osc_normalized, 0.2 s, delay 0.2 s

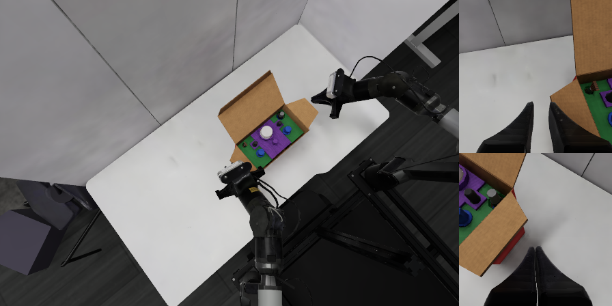R 353 -229 240, 51 41 -76, 63 -78 0, 0. L 344 137 268, 71 -9 -70, -16 -99 -2, 16. Camera 280 197 948, 15 -13 -98, -62 -78 1

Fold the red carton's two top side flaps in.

[-0.019, 0.028, -0.092, -0.004, 0.013, -0.011, 1.00, -0.017, 0.003, -0.126, -0.004, 0.038, -0.042, 1.00]
